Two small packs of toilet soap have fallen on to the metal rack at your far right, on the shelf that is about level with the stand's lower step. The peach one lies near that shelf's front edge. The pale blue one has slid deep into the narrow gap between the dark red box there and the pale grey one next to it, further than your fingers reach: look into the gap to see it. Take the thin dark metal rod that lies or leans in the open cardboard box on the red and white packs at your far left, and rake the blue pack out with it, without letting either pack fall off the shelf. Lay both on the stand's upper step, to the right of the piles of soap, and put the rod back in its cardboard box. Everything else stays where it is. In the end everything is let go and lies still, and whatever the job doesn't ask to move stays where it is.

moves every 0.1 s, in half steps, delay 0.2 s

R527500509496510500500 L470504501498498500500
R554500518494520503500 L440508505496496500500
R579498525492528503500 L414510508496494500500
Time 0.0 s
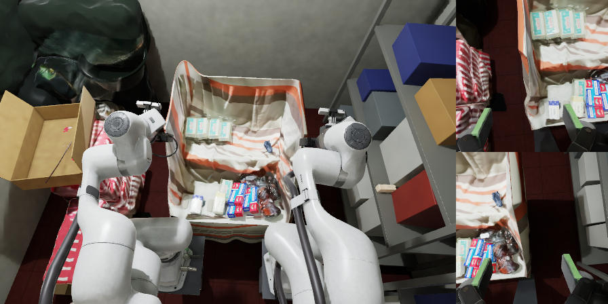C560 R582713383503588548600500493090e558668235 L428715388502589546600501494091e438667240

R600494533490534503500 L398508510494494501491
R609492538490536501500 L393506514494496501491
R609492540488536501500 L393504516494496503493
R609492542488536501500 L391504516494496503500
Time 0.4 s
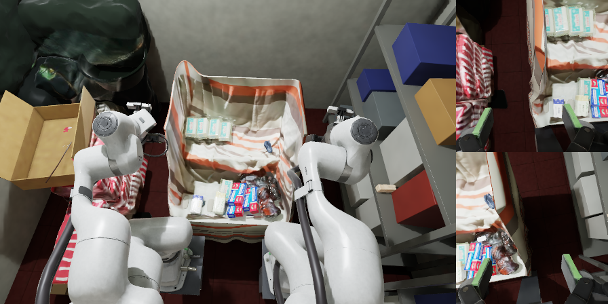C560 R592714385506590544598503480090e556662241 L417718388502590544600500497081e439664242

R612492544488538501500 L391504516492494503500
R609492542488536501500 L391504516492494503500
R611494542490538499500 L389504517492496503492
R611496540490538499500 L387504517492496503492
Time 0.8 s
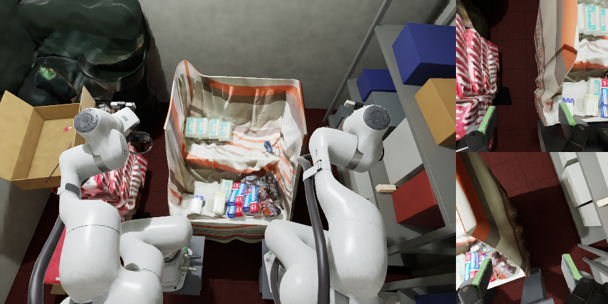C560 R605714389510592537593504464090e555654253 L403719389501591541600499500082e438659248

R609498538490538499500 L389506517492496503493
R607502536492538499500 L387506517492496503500
R607508534492538497500 L387506517492494503500
R604510532492538497500 L389506515493494505500
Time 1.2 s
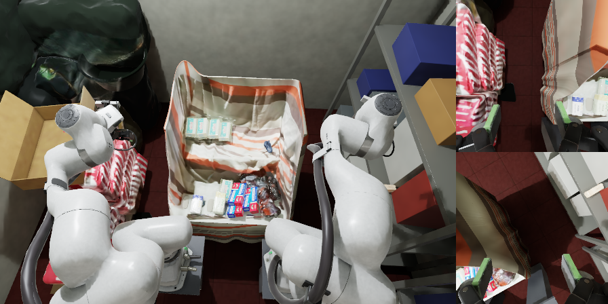C560 R618715393515594531585504448090e556648265 L388721391501592539600498503073e436654256

R602518531493538495500 L387506515493496505492
R600522529495538494500 L387506515493496505492
R596526527497538492500 L387506513492496503493
R593534524497538492500 L387506515492496503500
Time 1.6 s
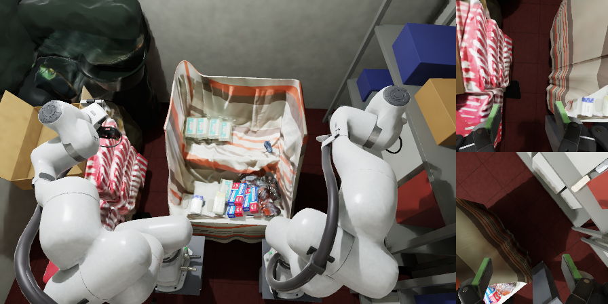C560 R631718397519595524575502433090e559644277 L374722392499593536600498507065e433649265

R589538522499538490500 L389506519492496503500
R585540520499536490500 L396506522494496501500
R580546517501536488500 L398504526494496499491
R576552515502536486500 L398504526494496499491
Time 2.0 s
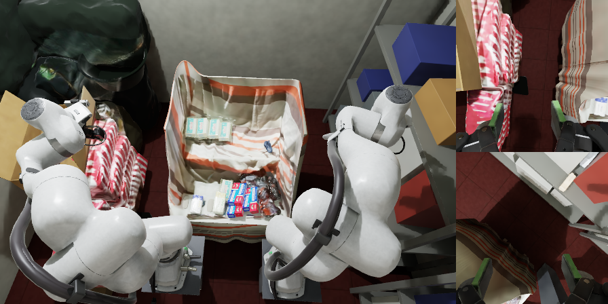C560 R642725398525595519562500421090e562642287 L358724392497595532599500510065e429646275

R572554514502536486500 L398504524494498499493
R568560510504536485494 L398506524494498499500
R565566509504536483494 L398506522492498499500
R563568505506534483500 L400504520492498499500
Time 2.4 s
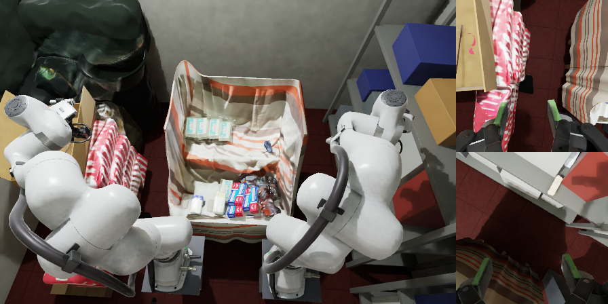C560 R651734400533593515547497412089e566642295 L344726393496595531599499514056e425644286

R559574503506534483500 L400504520490498499492
R555576502506532483500 L398504520490496499492
R553574502506532485500 L398504520490496499493
R553576502508532485500 L398504520490498499500
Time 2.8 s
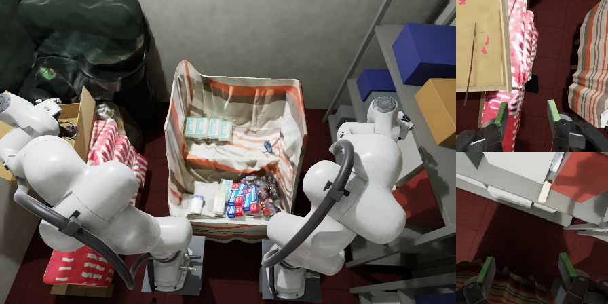C560 R660745399542590509531495405084e571643303 L329728395496596528599499517048e422643301

R555574504508532485500 L398504520490498499500
R553568506508530485500 L399506518490498499500
R545548509507522487500 L421504513490500501500
R542538511507518489495 L431504510492500501492
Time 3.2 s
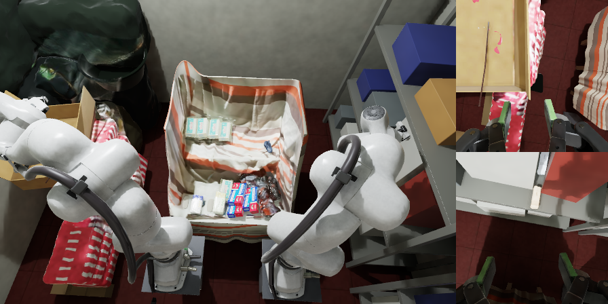C560 R666757398549587504515496401084e576644311 L316729397496597526598499520048e419646316

R540530512507516489495 L443500511494500499492
R539526510507516489500 L449498508496500498493
R537524510507514491500 L455496507
R533520508505512491500 L463496508
